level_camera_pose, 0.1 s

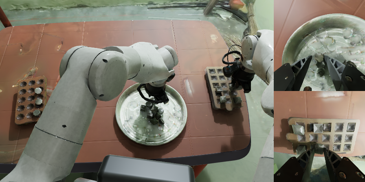R 402 793 503, 2 100 3, -5 -3 100, 24. L 64 831 467, -1 100 1, 55 1 -83, 39. Camera 856, 0 85 52, 100 0 0
R600698376502600503495497600024 L516708367499600501555501417039

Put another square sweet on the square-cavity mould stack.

R600699376502600503495497600040 L516710366500600500555501417035
